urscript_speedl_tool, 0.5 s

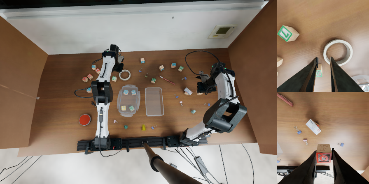R 419 780 307, -1 100 0, 100 1 4, 29. L -154 859 518, 5 98 17, 96 0 -28, 27. Camera 918, 0 93 36, 100 0 0

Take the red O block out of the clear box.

speedl(in_tool([0.006, 0.075, 0.065, 0.02, -0.01, 0.03]), a=5) # right
rq_move(206) # right
speedl(in_tool([0.000, 0.000, 0.000, 0.00, 0.00, 0.00]), a=5) # left
rq_move(185) # left
